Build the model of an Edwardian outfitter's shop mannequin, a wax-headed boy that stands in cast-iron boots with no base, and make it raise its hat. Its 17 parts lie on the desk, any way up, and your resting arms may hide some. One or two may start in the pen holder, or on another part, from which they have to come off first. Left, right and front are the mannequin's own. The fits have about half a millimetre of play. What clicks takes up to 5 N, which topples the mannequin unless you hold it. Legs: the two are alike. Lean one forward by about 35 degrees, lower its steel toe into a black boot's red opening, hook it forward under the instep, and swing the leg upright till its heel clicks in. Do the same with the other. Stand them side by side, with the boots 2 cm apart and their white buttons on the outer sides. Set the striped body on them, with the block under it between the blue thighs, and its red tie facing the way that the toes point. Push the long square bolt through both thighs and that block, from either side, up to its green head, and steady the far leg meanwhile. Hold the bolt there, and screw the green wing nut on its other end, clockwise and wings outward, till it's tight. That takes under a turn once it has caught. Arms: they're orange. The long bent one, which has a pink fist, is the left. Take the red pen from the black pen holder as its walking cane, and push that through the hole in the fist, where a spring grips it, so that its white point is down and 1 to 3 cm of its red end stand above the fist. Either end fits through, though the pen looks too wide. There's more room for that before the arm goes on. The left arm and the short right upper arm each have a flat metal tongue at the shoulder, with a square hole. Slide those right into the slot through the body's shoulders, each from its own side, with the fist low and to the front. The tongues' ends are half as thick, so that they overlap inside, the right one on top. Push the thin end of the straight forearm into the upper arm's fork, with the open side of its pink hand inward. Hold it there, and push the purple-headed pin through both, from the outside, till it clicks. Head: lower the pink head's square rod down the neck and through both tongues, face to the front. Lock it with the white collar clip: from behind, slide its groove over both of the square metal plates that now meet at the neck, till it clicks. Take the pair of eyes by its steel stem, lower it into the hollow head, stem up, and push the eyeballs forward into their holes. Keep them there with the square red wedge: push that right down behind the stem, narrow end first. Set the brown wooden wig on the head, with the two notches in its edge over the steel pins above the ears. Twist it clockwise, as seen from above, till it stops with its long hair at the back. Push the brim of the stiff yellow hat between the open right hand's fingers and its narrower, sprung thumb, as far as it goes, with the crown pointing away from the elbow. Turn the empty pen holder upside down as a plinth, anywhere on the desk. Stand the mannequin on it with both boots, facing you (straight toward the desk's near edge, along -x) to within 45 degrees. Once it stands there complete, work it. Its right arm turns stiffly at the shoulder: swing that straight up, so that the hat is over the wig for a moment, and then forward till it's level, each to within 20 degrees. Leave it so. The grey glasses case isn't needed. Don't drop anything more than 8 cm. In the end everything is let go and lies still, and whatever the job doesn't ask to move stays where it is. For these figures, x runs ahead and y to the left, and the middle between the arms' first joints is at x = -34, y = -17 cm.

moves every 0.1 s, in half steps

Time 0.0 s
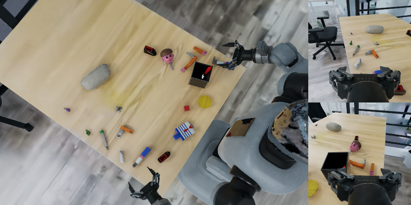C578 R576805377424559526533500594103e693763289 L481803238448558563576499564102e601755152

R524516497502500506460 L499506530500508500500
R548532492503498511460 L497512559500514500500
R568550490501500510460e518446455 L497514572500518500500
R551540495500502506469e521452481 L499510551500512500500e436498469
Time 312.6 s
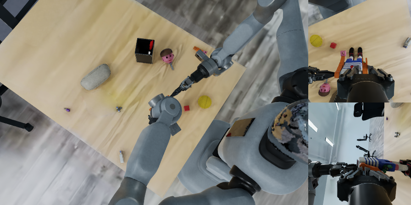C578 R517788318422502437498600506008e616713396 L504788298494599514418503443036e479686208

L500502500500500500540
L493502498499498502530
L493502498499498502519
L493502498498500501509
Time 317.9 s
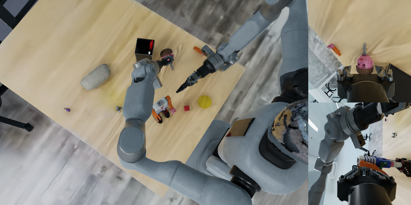C578 R524788324422502437498600506008e622711396 L516822378535577554415550484075e482723256

L487506500
L487504500
L487506498
L487506498
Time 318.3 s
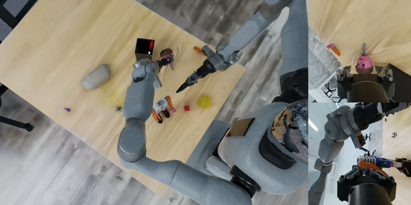C578 R524788324422502437498600506008e622711396 L516822378535577554415550484075e482722256

L491504498
L492502500
L491504498
L491504498
L491504498
L491504498
L491504498
L494502500
hold
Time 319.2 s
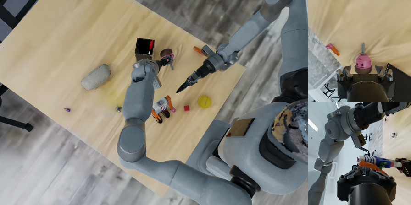C578 R524788324422502437498600506008e622711396 L515823378534577554414549483075e482722256

hold
hold
hold
L508516512
L513530521501500502500
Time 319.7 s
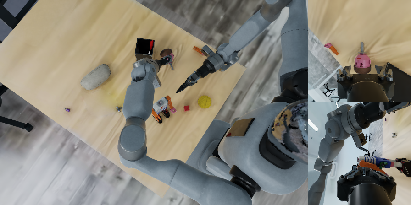C578 R524788324422502437498600506008e622711396 L515824380533578554414548483075e483723257

L515528514
L510522512
L507520515
L510522514
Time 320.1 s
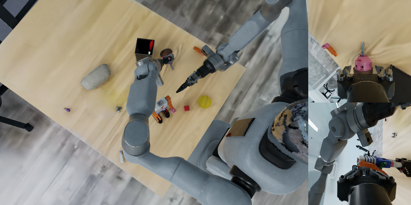C578 R524788324422502437498600506008e622711396 L517829383533578554414548483075e486726261

L507518510
L505512509
L506510507e504520501
L506512507e504522499
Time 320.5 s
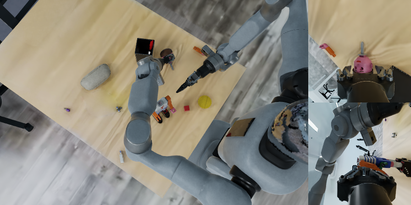C578 R524788324422502437498600506008e622711396 L518831384532578554414547483075e487729263

L508510506
L506510507
L508508506
L507504502
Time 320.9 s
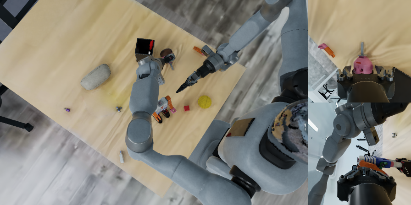C578 R524788324422502437498600506008e622711396 L518833385532578554414548483075e488731264

hold
hold
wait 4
L502500499500500500460
L502500499500500500460
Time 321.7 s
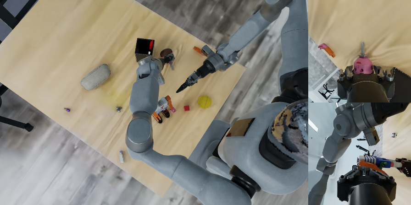C578 R524788324422502437498600506008e622711396 L518833386533578554414548483062e488731264

L502500499500500500460
L500500500500500500460
L502500499500500500460
L500500500500500500460
